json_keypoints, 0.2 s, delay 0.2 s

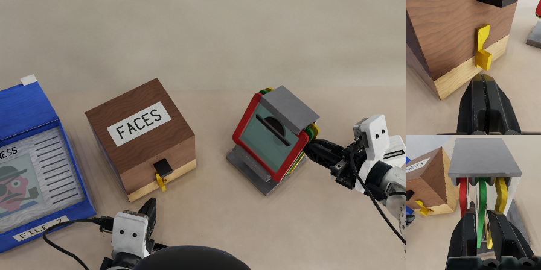R 362 -155 131, 54 78 -31, 67 -62 -41, 12. L 273 99 46, 95 -17 -26, -17 -98 0, 0. Camera -3 -3 859, 45 3 -89, 7 -100 1
{"right": {"points": [296.9, -249.3, 167.8, 350.9, -145.2, 137.6, 372.5, -165.4, 124.1]}, "left": {"points": [158.7, 118.9, 76.8, 271.2, 89.0, 45.9, 274.7, 108.7, 45.9]}}

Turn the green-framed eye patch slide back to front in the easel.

{"right": {"points": [298.9, -244.3, 164.1, 353.9, -141.2, 132.9, 373.3, -159.5, 120.6]}, "left": {"points": [158.8, 118.8, 76.8, 271.2, 88.8, 45.9, 274.7, 108.5, 45.9]}}
